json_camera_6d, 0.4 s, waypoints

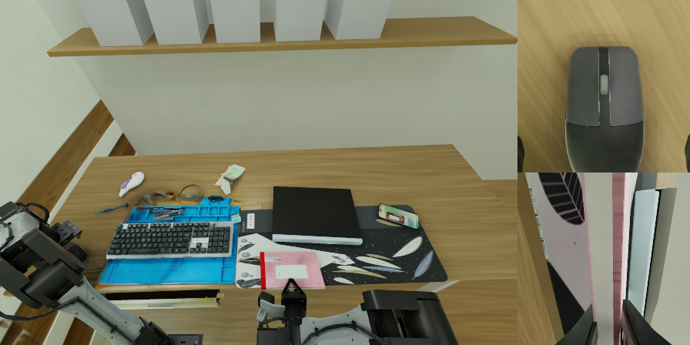R 100 347 710, 3 -38 92, -2 -92 -38, 14. L -669 258 784, -22 54 81, 50 -66 57, 97. Camera 806, -2 -66 -75
{"right": {"position": [0.100, 0.347, 0.710], "rotation": [-0.999, 0.008, 0.039, -0.022, -0.925, -0.380], "gripper": 0.014}, "left": {"position": [-0.669, 0.258, 0.784], "rotation": [-0.841, -0.527, 0.126, 0.496, -0.657, 0.568], "gripper": 0.097}}

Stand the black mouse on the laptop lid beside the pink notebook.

{"right": {"position": [0.097, 0.349, 0.700], "rotation": [-0.999, 0.013, 0.046, -0.032, -0.896, -0.442], "gripper": 0.000}, "left": {"position": [-0.670, 0.281, 0.813], "rotation": [-0.822, -0.566, 0.070, 0.503, -0.661, 0.557], "gripper": 0.098}}
